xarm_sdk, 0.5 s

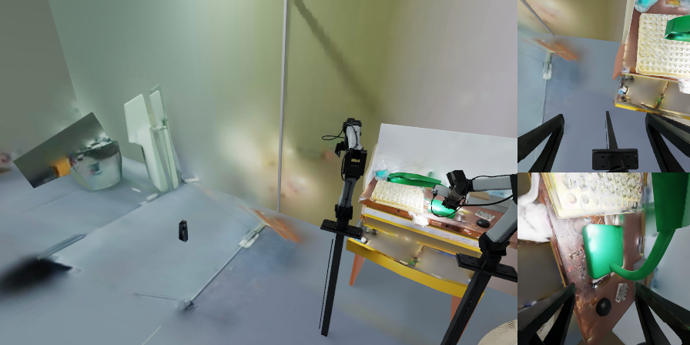R 335 -187 138, 71 -1 -71, 69 -23 69, 72. L 274 359 326, 49 0 -87, 0 -100 0, 98. Camera -1213 213 866, 82 40 -42, 44 -90 0
right.set_servo_cartesian([334.9, -187.4, 137.9, 135.9, -8.9, 80.2])
right.set_gripper_position(624)
left.set_servo_cartesian([273.5, 359.3, 325.9, -179.7, -29.5, -0.1])
left.set_gripper_position(850)

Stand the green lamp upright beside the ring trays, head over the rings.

right.set_servo_cartesian([335.2, -189.3, 145.5, 135.3, -10.2, 79.5])
right.set_gripper_position(621)
left.set_servo_cartesian([273.5, 359.1, 326.0, -179.8, -29.5, -0.1])
